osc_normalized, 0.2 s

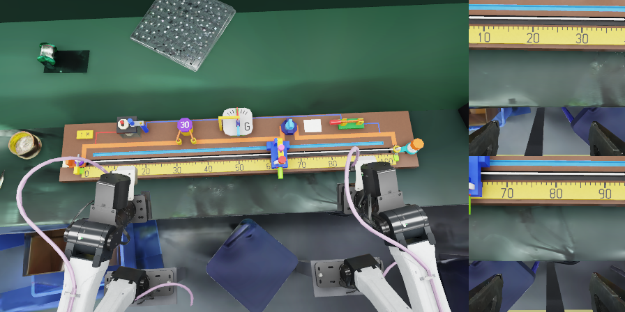R 217 -282 230, 42 0 -91, 1 -100 1, 61. L 221 272 234, 44 -2 -90, 0 -100 2, 60. Camera 81 24 1084, 27 -1 -96, -5 -100 0

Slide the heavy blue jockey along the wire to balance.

[0.000, 0.000, 0.000, 0.000, 0.000, 0.000, -0.35, -0.002, 0.001, -0.003, -0.004, -0.005, 0.001, -0.33]
